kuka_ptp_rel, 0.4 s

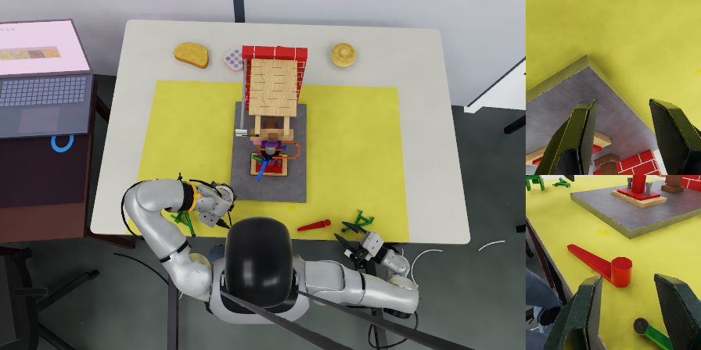R joints 16 -74 50 23 86 -75 63, 137 -233 39, 59 78 -19, 80 -60 4, 37. L joints -120 56 -127 -37 45 -14 -47, 248 99 55, 42 1 -91, 49 84 24, 38. Camera -5 0 1024, 30 -1 -96, 0 -100 1

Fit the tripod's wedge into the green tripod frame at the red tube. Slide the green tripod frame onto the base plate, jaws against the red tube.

R: PTP_REL {A1 0.06, A2 0.24, A3 -0.18, A4 0.25, A5 0.26, A6 -0.06, A7 0.67}
R: GRIP(37.6)
L: PTP_REL {A1 3.27, A2 -4.93, A3 4.49, A4 -2.63, A5 -15.98, A6 10.38, A7 -16.75}
L: GRIP(38.2)
